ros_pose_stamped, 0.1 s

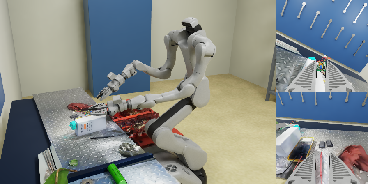R 484 -191 125, 83 18 -53, 21 -98 0, 45. L 612 70 147, 99 -14 -9, -8 -87 49, 30. Base. Camera 942 1678 869, -36 -87 -34, -92 38 0
right_pose: {position: {x: 0.4842, y: -0.1907, z: 0.1252}, orientation: {x: -0.870, y: -0.093, z: -0.481, w: 0.054}}
right_gripper: {position: 0.0452}
left_pose: {position: {x: 0.6115, y: 0.0699, z: 0.1468}, orientation: {x: 0.725, y: 0.135, z: 0.640, w: 0.217}}
left_gripper: {position: 0.0300}
base: {forward: 0.0000, left: 0.0000, turn_left: 0.000}

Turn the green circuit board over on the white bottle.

right_pose: {position: {x: 0.4842, y: -0.1909, z: 0.1252}, orientation: {x: -0.870, y: -0.093, z: -0.481, w: 0.053}}
left_pose: {position: {x: 0.6095, y: 0.0666, z: 0.1543}, orientation: {x: 0.689, y: 0.262, z: 0.590, w: 0.328}}
left_gripper: {position: 0.0000}
